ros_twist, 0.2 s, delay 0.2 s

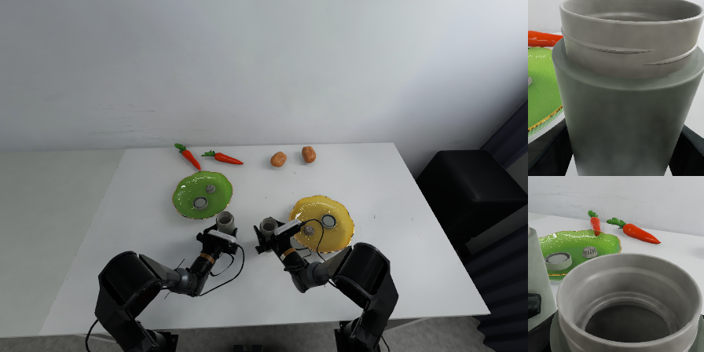R 323 -40 118, 86 49 -15, 49 -87 0, 57. L 330 93 86, 88 -39 -26, -40 -92 -1, 61. Camera -69 -17 854, 64 -3 -77, -5 -100 0

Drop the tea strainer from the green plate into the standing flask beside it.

right_twist: {linear: {x: -0.001, y: 0.001, z: -0.005}, angular: {x: -0.02, y: -0.02, z: 0.00}}
right_gripper: {position: 0.096}
left_twist: {linear: {x: -0.005, y: 0.003, z: -0.004}, angular: {x: 0.02, y: 0.00, z: 0.03}}
left_gripper: {position: 0.096}
